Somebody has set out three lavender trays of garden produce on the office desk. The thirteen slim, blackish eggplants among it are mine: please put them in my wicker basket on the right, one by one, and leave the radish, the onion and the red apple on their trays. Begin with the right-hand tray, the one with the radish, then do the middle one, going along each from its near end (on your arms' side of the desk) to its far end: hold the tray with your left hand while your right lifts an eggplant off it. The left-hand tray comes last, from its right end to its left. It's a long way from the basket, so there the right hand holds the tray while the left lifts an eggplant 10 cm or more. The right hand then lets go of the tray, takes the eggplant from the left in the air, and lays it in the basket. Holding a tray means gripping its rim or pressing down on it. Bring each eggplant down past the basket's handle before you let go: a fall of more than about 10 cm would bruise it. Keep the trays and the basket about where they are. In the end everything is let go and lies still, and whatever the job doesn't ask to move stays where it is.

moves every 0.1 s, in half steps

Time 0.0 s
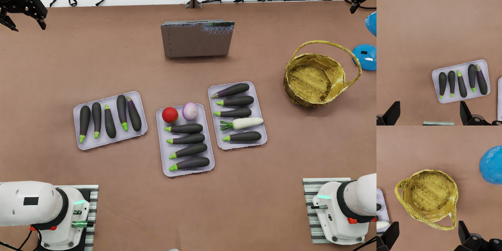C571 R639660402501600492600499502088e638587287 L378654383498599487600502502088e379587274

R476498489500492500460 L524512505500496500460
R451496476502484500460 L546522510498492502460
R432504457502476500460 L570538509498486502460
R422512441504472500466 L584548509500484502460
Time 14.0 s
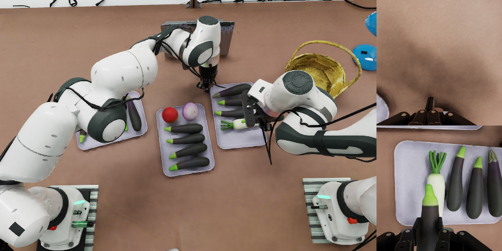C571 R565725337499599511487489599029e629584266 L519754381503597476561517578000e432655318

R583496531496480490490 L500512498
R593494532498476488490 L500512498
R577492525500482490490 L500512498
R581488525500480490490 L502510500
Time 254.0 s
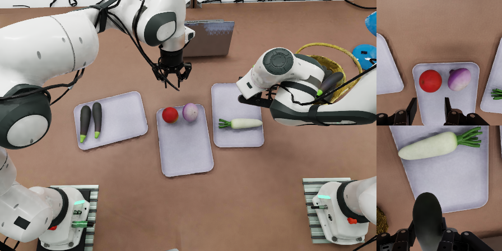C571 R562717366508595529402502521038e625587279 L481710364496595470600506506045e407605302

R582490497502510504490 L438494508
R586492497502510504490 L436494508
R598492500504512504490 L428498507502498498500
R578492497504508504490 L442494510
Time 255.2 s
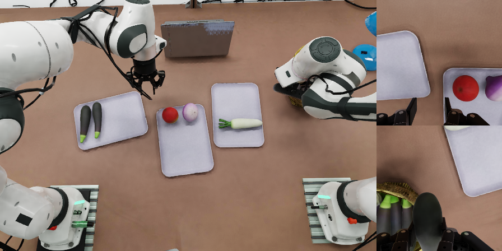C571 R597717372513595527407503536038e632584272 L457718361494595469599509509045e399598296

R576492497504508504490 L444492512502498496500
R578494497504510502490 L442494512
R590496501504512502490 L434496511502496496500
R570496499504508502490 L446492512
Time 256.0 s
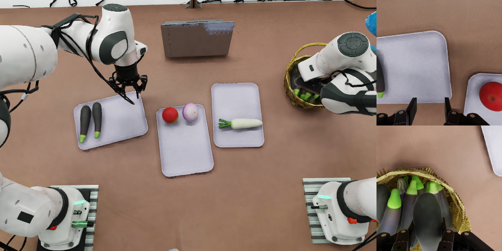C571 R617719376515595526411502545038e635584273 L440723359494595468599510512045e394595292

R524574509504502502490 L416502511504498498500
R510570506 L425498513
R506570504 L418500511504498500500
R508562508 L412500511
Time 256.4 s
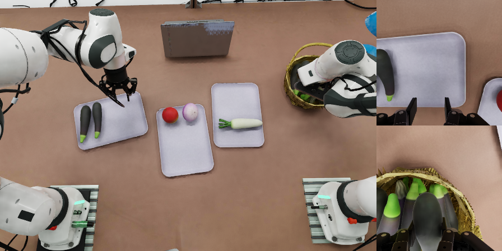C571 R620728377515595527411501545038e635586281 L430727357495594467598510514045e391594291

R508544512 L423496513
R506532512 L415500513506500502500
R504522508 L409502513506500502500
R500514506 L419498515506502502500
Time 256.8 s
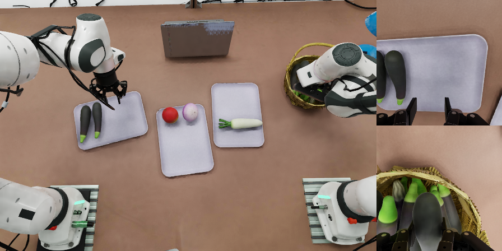C571 R622732378515595527411502545038e635587286 L420730356496594467598510517045e389593290

R498510502504500502514 L411500515506502502500
R498508502504500502513 L405502514506502504500
R498508500504500502513 L417498515506502504500
R502506500504500502510 L418498511506502504500
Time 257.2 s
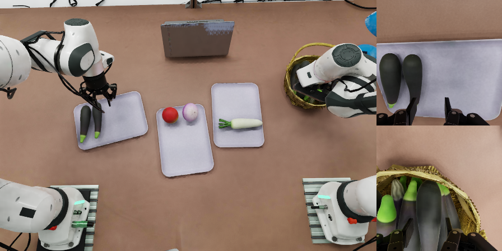C571 R621732379515595528411501545051e635587286 L409733355495594467598511518045e387593290

R506502498 L418500507506504504500
R505474484 L436494508506504502500
R501446474498502500500 L454488508506504502500
R483424463498500502500 L469480515506504502500
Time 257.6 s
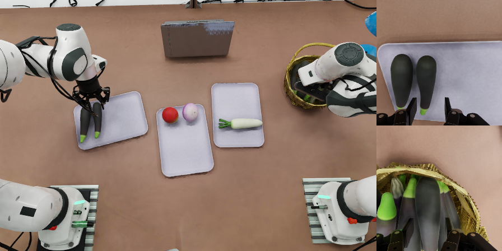C571 R622730380514595528411499546050e635587284 L403736352495594467597512519045e385592289

R464408453 L477478519506506502500
R452410442 L479476523506506502500
R432434437498498502460 L479478523506506502500
R422458437496500504460 L479480523506506502500
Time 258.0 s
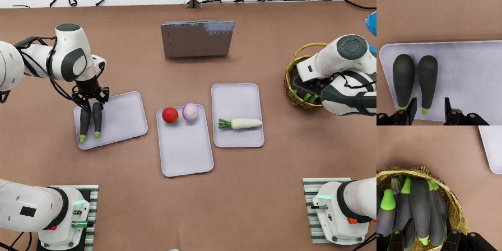C571 R614719377513595529411498545043e635584274 L402735353494594468598513518045e385592288

R414478441496500506460 L483482519
R432488449494500504464 L487486516
R430496455496502504480 L494492510
R426498457496504504489 L498498504
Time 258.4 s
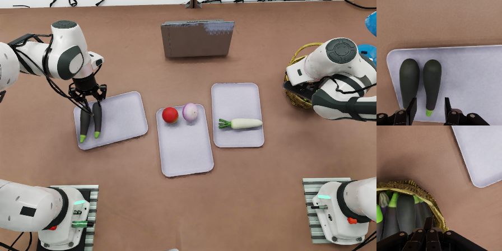C571 R602719373510595528410496544000e634584271 L400733355493595470598512517045e385591287

R414502459496504506500
R425502465496504504500
R423506467496504504500
R417510471494504504500
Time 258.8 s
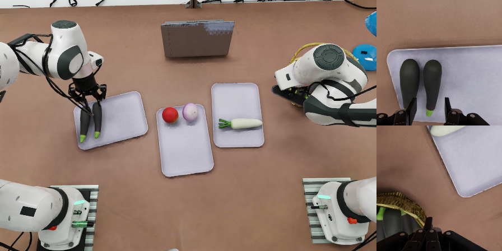C571 R593718369507595529410494544000e633584271 L400733355493595470598512517045e385591287

R407514470494504506500
R421514475494504504500
R417516475492504504500
R415516475492504504500
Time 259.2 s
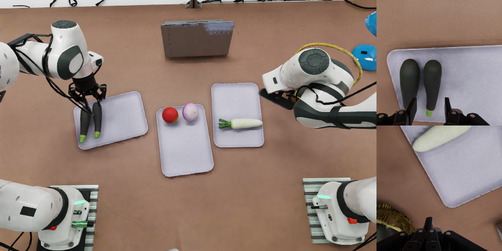C571 R580720366504596529410491544000e630585274 L400733355493595470598512517045e385591287

R405518472494504506500
R419516473494504504500
R417516473494504504500
R415516475494502504500
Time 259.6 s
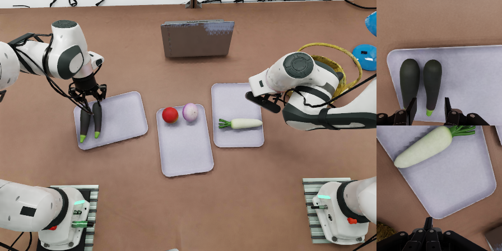C571 R569721364501596528411489544000e627586277 L400733355493595470598513517045e385591287

R407516472494502504500
R423514477
R421514477496502502500
R419516477
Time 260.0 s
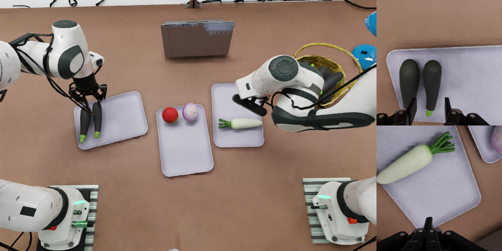C571 R555723361498596527411486544000e623587282 L400733355493595469598513517045e385591287

R409516475498502502500
R425514479
R423514479498502500500
R421516481498502500500
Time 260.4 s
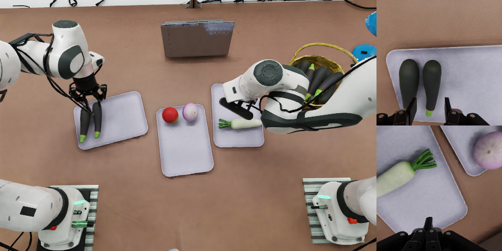C571 R543725358495596526412483545000e619590287 L400733355493595469598513517045e385591287

R411516479498502502500
R425514481
R423516479498500500500
R419514481
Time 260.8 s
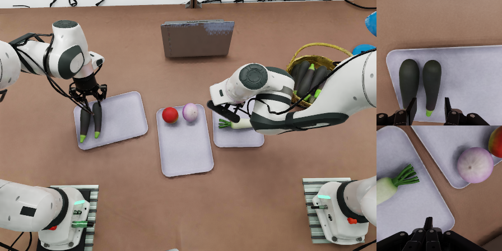C571 R532726356492596525413481545000e615592291 L400733355493595469598513517045e385591287

R409516479500500500500
R423514481
R419514479498500502500
R417516479
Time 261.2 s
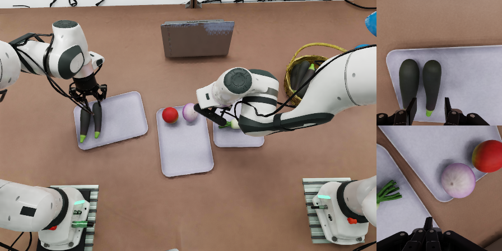C571 R520728354490596525413479545000e610596295 L400733355493595469598513517045e385591287

R409514479500502502500
R423512481
R419514479500500500500
R417516479500500500500
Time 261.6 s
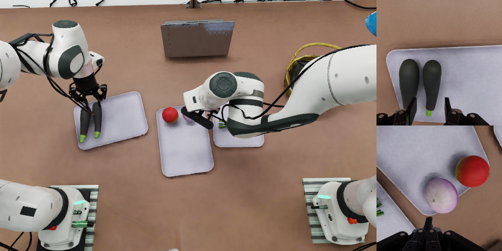C571 R508730351487596524414477545000e605600298 L400733355493595469598513517045e385591287

R409516479500500502500
R423514481
R421514481
R415514481500502500500
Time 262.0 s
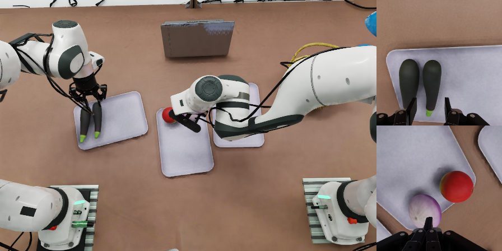C571 R496731349485596524414475545000e599605300 L400733355493595469598513517045e385591287

R405514478502502502500
R421514481
R419516479502500500500
R415516481500500500500
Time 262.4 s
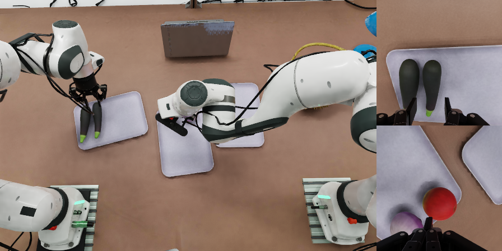C571 R484733346482596523415473545000e593610302 L400733355493595469598513517045e385591287

R407516480502500502500
R421514483
R419516481502502502500
R415518481
